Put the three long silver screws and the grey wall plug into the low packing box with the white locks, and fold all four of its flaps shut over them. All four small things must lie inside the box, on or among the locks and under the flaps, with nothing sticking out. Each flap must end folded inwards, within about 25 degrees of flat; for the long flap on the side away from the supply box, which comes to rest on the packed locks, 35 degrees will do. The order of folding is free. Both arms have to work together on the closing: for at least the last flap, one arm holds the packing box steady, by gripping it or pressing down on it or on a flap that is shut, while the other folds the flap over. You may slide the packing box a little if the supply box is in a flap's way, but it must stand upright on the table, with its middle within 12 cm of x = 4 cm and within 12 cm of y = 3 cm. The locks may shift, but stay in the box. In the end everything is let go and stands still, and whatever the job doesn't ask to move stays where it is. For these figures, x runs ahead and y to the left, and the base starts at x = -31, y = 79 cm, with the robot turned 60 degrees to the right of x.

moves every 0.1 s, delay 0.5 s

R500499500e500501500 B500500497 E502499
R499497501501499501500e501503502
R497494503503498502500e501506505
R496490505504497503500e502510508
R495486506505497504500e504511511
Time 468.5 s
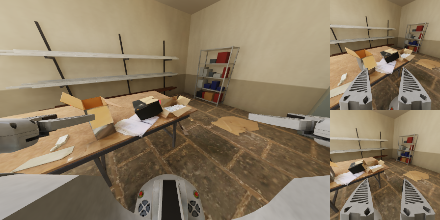C527 R587541319498534594600501502119e595565187 L423540318501535594600500499118e434555175 E500527

R494481507507496504500e504514514
R493478509509495505500e504517518
R492475509510494506500e504519521
R491473509510493506500e506519523
R491471510511492506500e507519526
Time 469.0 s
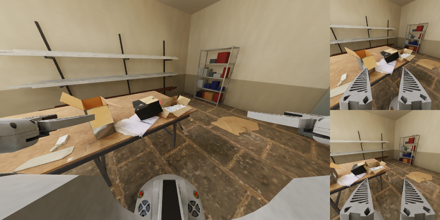C527 R585538320493530595600505506119e595568190 L423540318501535594600500499118e434555175 E500527

R490468510512491507500e506520530
R489466509512491508500e506521534
R489466509512490507500e506520537
R489465509513489507500e505520540
R487464509513488508500e503519543
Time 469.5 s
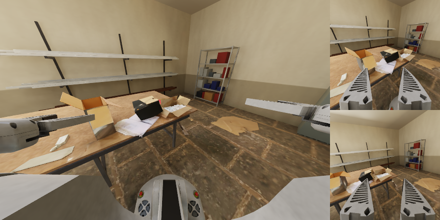C527 R581528325480514597597513519119e598577200 L423540318501535594600500499118e434555175 E500527

R486464509513488507500e503517545
R484464509513487506500e502515547
R481465508513486506500e501512550
R479465508512486506500e500509552
R477466509512486505500e501505553
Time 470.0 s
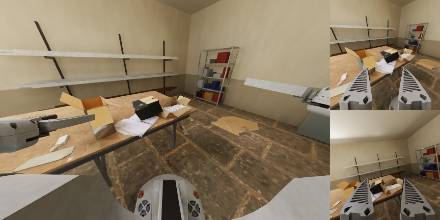C527 R574513330461491591589521540119e600586219 L423540318501535594600500499118e434555175 E500527

R474467510511485503500e500502554
R469468509511484502500e501497555
R466470509510484500500e499494554
R462473508509484499500e498491553
R457476508509485497500e496488552
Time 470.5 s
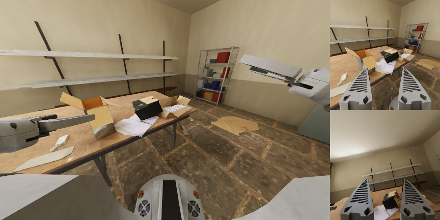C527 R563498336441469575573519565119e600592243 L423540318501535594600500499118e434555175 E500527

R453478506509485496500e495485550
R450482505508485494500e496482548
R447487505507486492500e497479546
R444492504507487491500e496476544
R443498503507487489500e496475541
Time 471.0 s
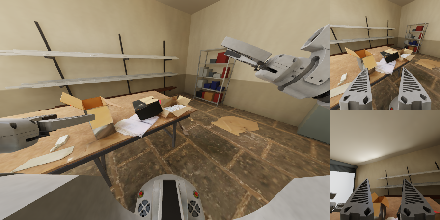C527 R542487341423461550551509586119e599589269 L423540318501535594600500499118e433555175 E500527

R443505503506488487500e497472538
R445511503506490486500e498470535
R447518504506491484500e499470532
R450525505505492483500e500468530
R455531507505493482500e500468526
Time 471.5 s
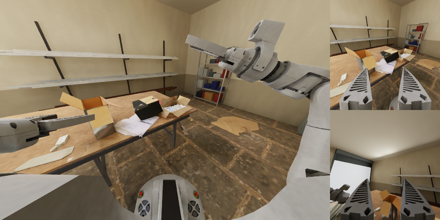C527 R513485345407471523526494596119e596580291 L423540318501535594600500499118e433555175 E500527

R462538510505495481500e501468523
R469542513506496480500e502468520
R477547516506497480500e503468518
R486548520505499480500e505468515
R496551524504500479500e506468513
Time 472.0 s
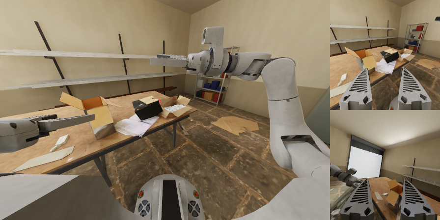C527 R484501347400499505505483598119e595566306 L423540318501535594600500499118e433555175 E500527

R506551527505501479500e506468511
R515550530505502479500e507469508
R523548532504503479500e508469506
R531544534504504480500e508470504
R539540534504504480500e509472502
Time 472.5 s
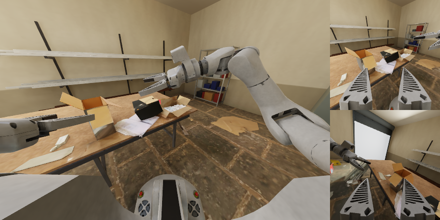C527 R473530355407536501492478597119e597552314 L423540318501535594600500499118e433555175 E500527

R546537534503505481500e509474500
R551531533503505482500e510475499
R555528532503506482500e510476497
R557522530503506483500e509477497
R559517527502506484500e509479496
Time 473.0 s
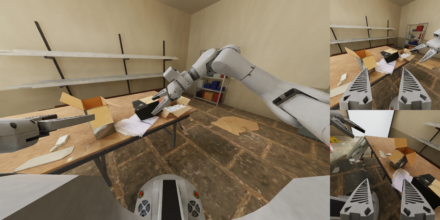C527 R486559370428569507488477597119e600538317 L423540318501535594600500499118e433555175 E500527

R559514524502506486500e509481495
R557510522502506487500e509482494
R556507519501506487500e508484494
R553503516501506489500e507485495
R548502512501506490500e508487494
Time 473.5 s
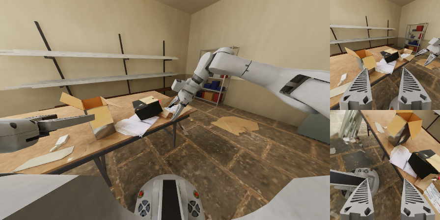C527 R514577385455588515490479597119e605528316 L423540318501535594600500499118e433555175 E500527

R544501510501505491500e507489494
R539499508501504493500e506491495
R533499506500504494500e505492495
R526499505500503495500e503493497
R518497504501502497500e502495497
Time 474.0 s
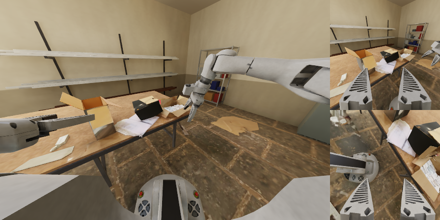C527 R542583393477595519496479598119e608520313 L423540318501535594600500499118e433555175 E500527

R511497502e502497498
R505499501e500499499
hold
hold
hold
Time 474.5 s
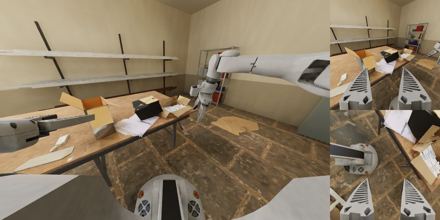C527 R556584395487597520500479598119e611517311 L423540318501535594600500499118e433555175 E500527

hold
L501499500e500501500
L502498501501501499500e499502501
L506496503502503498500e497506503
L507493505503503498500e495509506
L509490506505504497500e494512508
L512487507506505496500e494515510
L514485508507506495500e491516512
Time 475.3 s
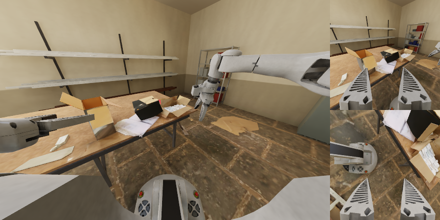C527 R558583396488597521500479598119e611517310 L424540319501535594600499499118e433556176 E500527

L516483509507507495500e489518514
L518480510508509494500e487519517
L519478510509509494500e487521520
L522476509510510494500e487524523
L524474509511511495500e486524527
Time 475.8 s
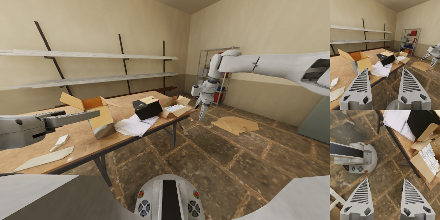C527 R558583396488597521500479598119e611517310 L430537322511527596599494490118e430561180 E500527

L526471508511513495500e484524530
L529469506511514494500e482522533
L531468504511514494500e484523537
L533467503512515495500e484522540
L534467501512516496500e484521544
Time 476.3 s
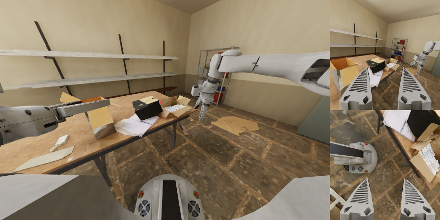C527 R558583396488597521500479598119e611517310 L441527327530512595595486472118e423571190 E500527

L536466497512517497500e484518547
L538466495512517498500e484515550
L540467492512518499500e485513553
L541468489512518500500e486509555
L542470486512519501500e488505557
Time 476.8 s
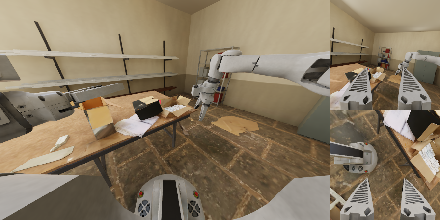C527 R558583396488597521500479598119e611517310 L459513329555492583582485444118e414581209 E500527

L544473482512519502500e489501558
L545476479512519503500e490496559
L545480477511519505500e490491559
L545484476511519506500e490485560
L544490474511518508500e492480558
